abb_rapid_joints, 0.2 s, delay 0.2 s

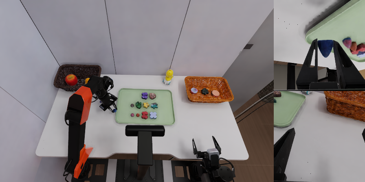R joints -1 2 -2 2 5 -11, 127 -319 125, 100 7 -6, 8 -98 19, 94. L joints -18 122 -101 70 -22 -63, 315 164 61, -17 -37 -91, 74 -66 13, 21. Camera -111 29 900, 56 0 -83, 2 -100 2
T_ROB_R: MoveAbsJ [-0.7,1.7,-1.8,2.0,4.5,-11.3], vmax, fine, tool0;
T_ROB_R: g_MoveTo 93.6;
T_ROB_L: MoveAbsJ [-17.7,121.6,-100.9,69.9,-22.4,-62.7], vmax, fine, tool0;
T_ROB_L: g_MoveTo 21.2;

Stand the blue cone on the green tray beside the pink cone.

T_ROB_L: MoveAbsJ [-20.4,130.8,-109.0,74.4,-31.9,-66.9], vmax, fine, tool0;
T_ROB_L: g_MoveTo 0.0;
